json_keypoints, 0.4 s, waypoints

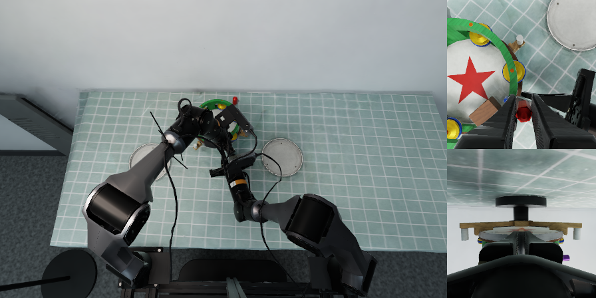R 360 51 68, 92 31 -24, -32 95 0, 8. L 372 50 142, 22 -31 -92, -82 -58 -1, 16. Camera 36 50 851, 39 1 -92, 2 -100 0
{"right": {"points": [249.2, 14.3, 96.9, 364.1, 37.6, 67.6, 355.1, 64.5, 67.5]}, "left": {"points": [344.8, 87.1, 252.7, 356.9, 39.6, 141.7, 386.5, 60.5, 141.9]}}

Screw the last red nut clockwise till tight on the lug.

{"right": {"points": [249.2, 14.3, 96.9, 362.8, 41.5, 67.6, 356.4, 60.5, 67.5]}, "left": {"points": [356.8, 92.0, 253.3, 356.2, 43.3, 142.6, 384.9, 51.6, 142.8]}}
